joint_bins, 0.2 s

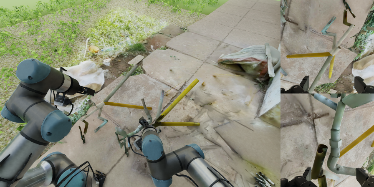R joints 124 -105 136 -159 -104 69, 350 10 238, 63 12 -76, 47 73 51, 87. L joints 71 -127 112 -103 -81 -16, 371 361 428, 49 0 -87, 1 100 0, 88. Camera 4 -19 945, 63 15 -76, 23 -97 0

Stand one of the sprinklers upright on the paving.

147 133 134 112 121 155 254 128 128 128 128 128 128 255
